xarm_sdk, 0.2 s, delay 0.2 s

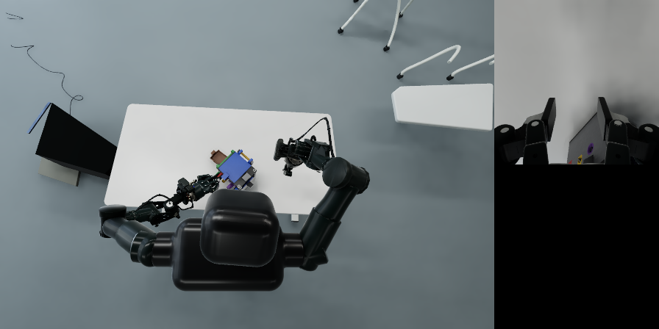R 378 -232 171, 9 10 -99, -98 19 -7, 45. L 328 85 123, 63 -70 -32, -62 -71 33, 18. Camera 10 -45 1283, 31 0 -95, 2 -100 1
right.set_servo_cartesian([378.0, -232.3, 170.5, -175.9, 6.7, -100.7])
right.set_gripper_position(435)
left.set_servo_cartesian([327.6, 85.4, 123.2, 134.6, -62.5, 1.0])
left.set_gripper_position(177)

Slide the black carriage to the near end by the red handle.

right.set_servo_cartesian([377.9, -232.4, 170.4, -175.9, 6.7, -100.7])
right.set_gripper_position(445)
left.set_servo_cartesian([310.0, 66.8, 123.7, 133.5, -62.0, 0.9])
left.set_gripper_position(168)
